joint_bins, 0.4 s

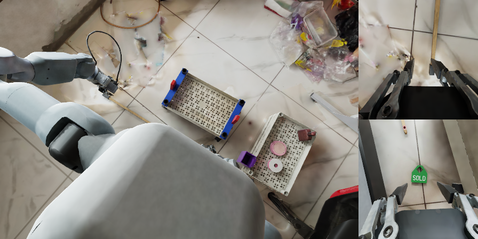R joints -79 48 -15 111 -19 -40 -34, 156 -78 73, 8 34 -94, 98 -20 1, 79. L joints 74 -8 17 -85 -1 -7 31, 189 502 81, 2 -16 -99, -100 -1 -2, 43. Camera 91 18 1181, 14 8 -99, 52 -85 0

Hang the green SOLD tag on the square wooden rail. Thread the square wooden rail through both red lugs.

125 131 132 127 124 131 123 201 134 131 132 129 132 134 117 105
